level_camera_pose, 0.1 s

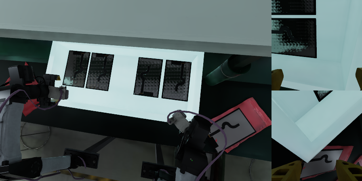R 182 678 -63, 34 88 33, 55 -47 69, 44. L -467 660 95, 3 98 19, -12 19 -97, 93. Camera 840, -11 99 13, 99 12 0
R545670234534588533555453569044 L383665274503598519488519403093

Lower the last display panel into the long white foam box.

R553670227544582537558442558037 L382663267503598519486519403094
